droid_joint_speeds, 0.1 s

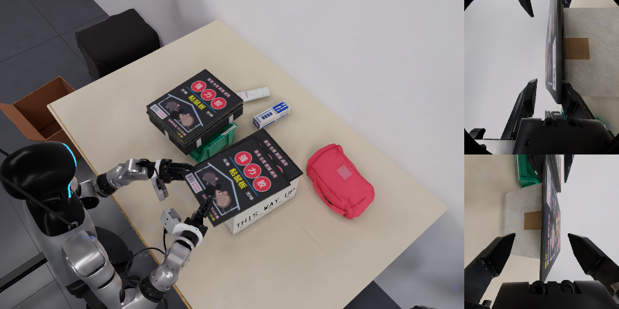R joints -14 -33 -23 -27 -26 -14 63, 307 -153 154, 78 54 -33, 39 0 92, 82. L joints -29 -2 -15 -18 79 -12 -31, 341 -40 166, 79 -62 -1, 0 1 -100, 33. Camera 90 -581 1151, 32 45 -84, 82 -58 0

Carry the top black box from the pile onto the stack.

[0.12, 0.03, -0.22, 0.73, -0.12, -1.10, -0.75, 0.50, 0.10, 0.07, 0.02, -0.08, -0.09, -0.08, 0.01, 0.60]
